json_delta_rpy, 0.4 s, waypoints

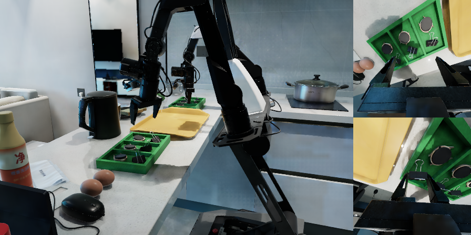R 347 -259 59, 0 -1 -100, 54 -84 1, 40. L 284 375 130, 24 -8 -97, -32 -95 0, 94. Camera -152 1132 389, 37 -89 -28, -92 -38 0

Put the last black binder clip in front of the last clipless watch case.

{"right": {"position": {"x": -3.7, "y": -16.3, "z": -0.6}, "rotation": {"roll": 0.4, "pitch": -0.1, "yaw": 1.1}, "grip": 0.29}, "left": {"position": {"x": 2.3, "y": 13.2, "z": 2.3}, "rotation": {"roll": 0.5, "pitch": 0.0, "yaw": 0.5}, "grip": 0.94}}
